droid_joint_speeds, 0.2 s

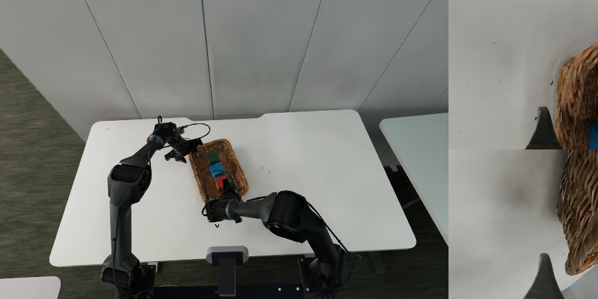R joints 66 122 -72 -46 64 -7, 272 -53 78, 50 -39 -78, 87 25 43, 49. L joints -14 132 -103 -15 58 -25, 461 144 80, 7 -24 -97, 28 -93 25, 48. Camera -91 -4 980, 54 0 -84, -4 -100 -2

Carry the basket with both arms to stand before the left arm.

[-0.06, 0.08, -0.01, -0.03, -0.06, -0.02, 0.53, -0.01, 0.07, 0.00, -0.01, -0.07, 0.01, 0.53]
